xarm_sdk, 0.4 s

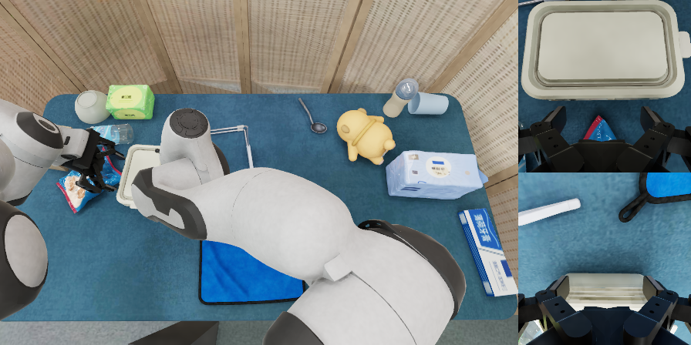R 497 278 70, -2 34 -94, -100 -5 0, 85. L 493 437 68, 0 -42 -91, -100 -2 0, 85. Camera 239 8 849, 36 4 -93, 11 -99 0
right.set_servo_cartesian([496.8, 277.9, 70.5, 179.9, 20.1, -87.2])
right.set_gripper_position(849)
left.set_servo_cartesian([493.1, 437.1, 67.6, 179.8, -25.0, -88.9])
left.set_gripper_position(849)

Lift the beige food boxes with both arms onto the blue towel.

right.set_servo_cartesian([497.7, 291.6, 40.0, 180.2, 20.3, -87.2])
left.set_servo_cartesian([494.5, 423.5, 37.3, 179.9, -25.2, -88.9])
